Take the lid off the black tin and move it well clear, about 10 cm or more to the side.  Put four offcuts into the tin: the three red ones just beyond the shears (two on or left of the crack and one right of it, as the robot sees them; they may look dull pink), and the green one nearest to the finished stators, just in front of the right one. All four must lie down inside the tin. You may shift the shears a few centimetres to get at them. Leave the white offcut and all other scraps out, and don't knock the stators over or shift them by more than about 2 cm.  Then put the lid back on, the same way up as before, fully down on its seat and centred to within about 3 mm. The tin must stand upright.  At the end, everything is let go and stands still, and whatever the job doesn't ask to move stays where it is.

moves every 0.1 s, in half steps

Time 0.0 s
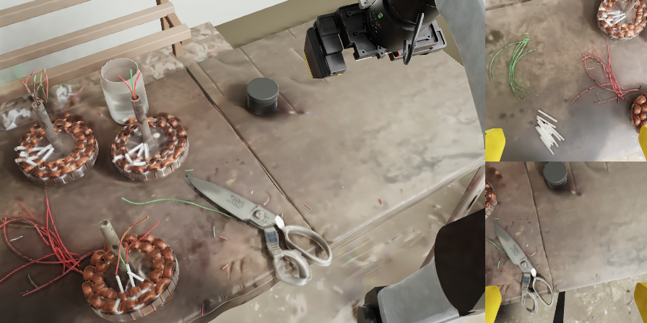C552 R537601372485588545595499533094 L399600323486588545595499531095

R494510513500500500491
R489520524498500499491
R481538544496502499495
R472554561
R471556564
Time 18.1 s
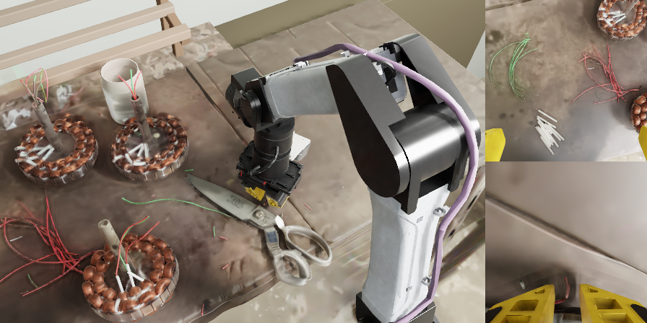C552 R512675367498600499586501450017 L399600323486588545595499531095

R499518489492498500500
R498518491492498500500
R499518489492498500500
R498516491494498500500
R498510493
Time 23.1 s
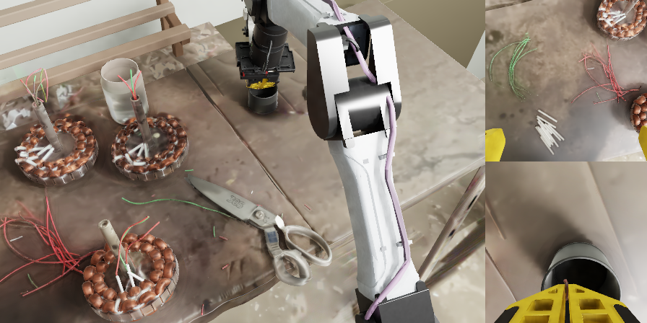C552 R510663427491597523599506513002 L399600323486588545595499531095

R508510500
R508506502
R508506502
R507504504
R505502504
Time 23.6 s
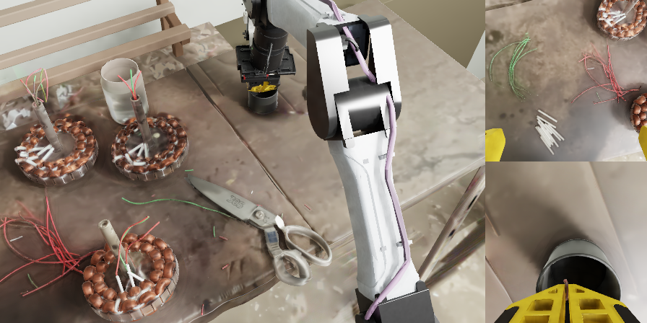C552 R510665426492597523599505514002 L399600323486588545595499531095

R505498506
R503498505
R503500503
hold
hold
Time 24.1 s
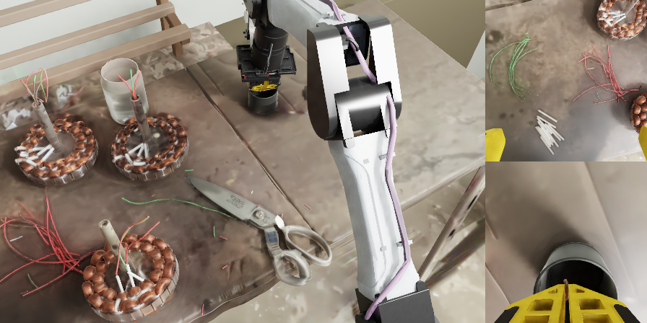C552 R511665427492597524599505513002 L399600323486588545595499531095

hold
hold
hold
R498498499500500500514
R498498499500500500507
hold
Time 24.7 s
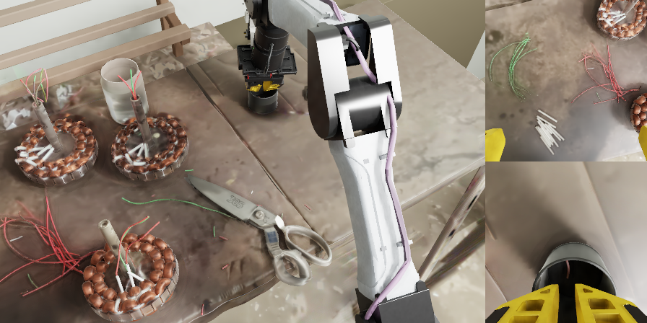C552 R511665427492597524599505513010 L399600323486588545595499531095

hold
hold
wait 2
R499474502506496502500
R499450504510492501500
R497410503520484502500
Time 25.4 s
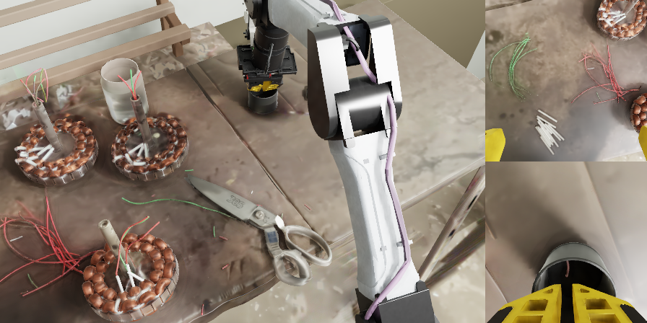C552 R511664427492597524599504515008 L399600323486588545595499531095

R498370506529480502500
R505370476529476500509
R512390449525474499509
R516430436516476496505
R516464436512478495500
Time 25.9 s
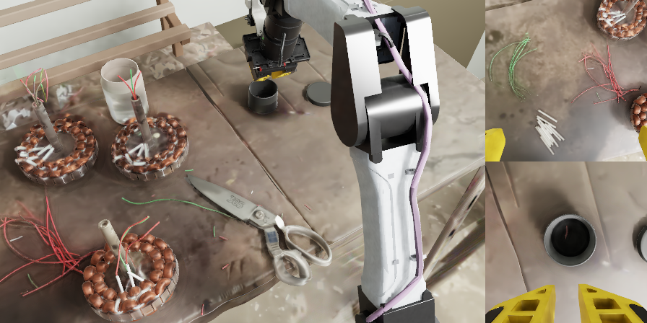C552 R514650418490595531596501528016 L399600323486588545595499531095

R515484440510478495500
R518494430506480493500
R518486430507480496500
R517480434511480497500
R516480432511480497500
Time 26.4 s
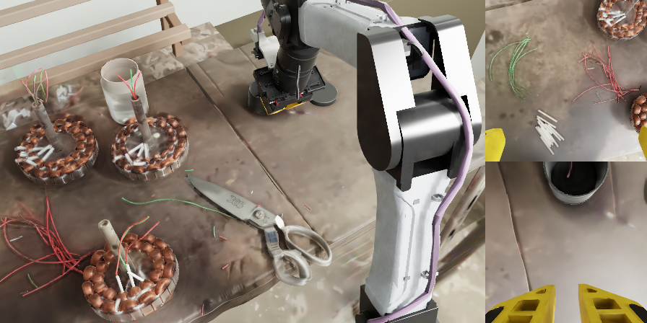C552 R519654401492596527592497539016 L399600323486588545595499531095

R516484432509480496500
R516488430507478496500
R514492429507478496500
R515494425507478498500
R513496425505478497500
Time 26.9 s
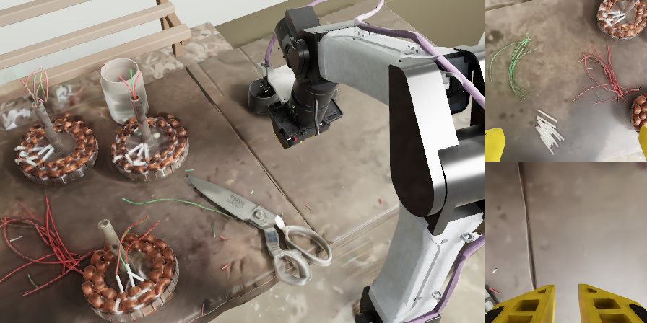C552 R524656384493597524587494549016 L399600323486588545595499531095

R513496425505478497500
R513506427501478496500
R512514429497478495500
R511518439495478494500
R506524456491480495500
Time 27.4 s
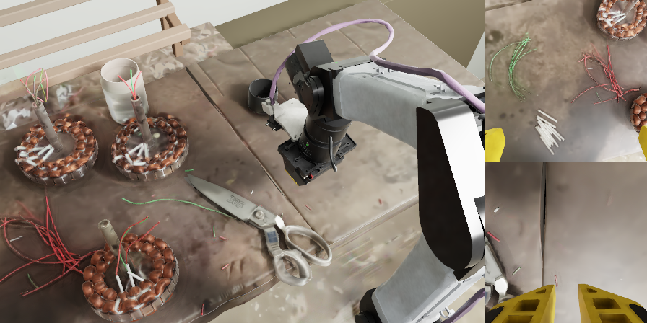C552 R528660370494598520580493559016 L399600323486588545595499531095

R504526470489484495500
R500528479489486495500
R500530479487488494500
R499528481488490497500
R500522485490492497500
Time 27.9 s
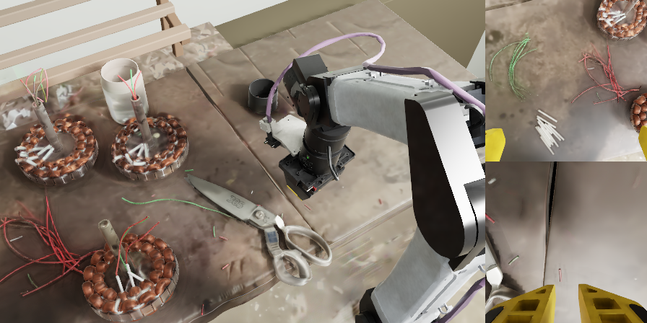C552 R529665367497599513576494565016 L399600323486588545595499531095

R499518489492494498500
R498518491492494498500
R499520489492494498500
R498518491492494498500
R498514491494494500500
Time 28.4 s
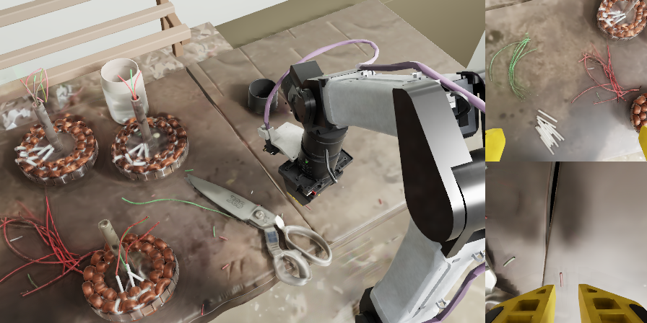C552 R529669366498600508574496567016 L399600323486588545595499531095

R498508493496496501500
R498502493
R495500494
R498502493
R498502493
R498502493
R497500495
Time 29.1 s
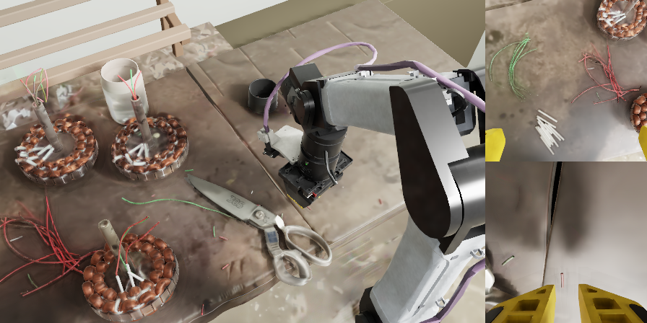C552 R529669365499600507574496568016 L399600323486588545595499531094

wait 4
R502508494496498499500
R503516490493498496500
R505522489489498495500
R505522491489500495500
R507520492491500495500
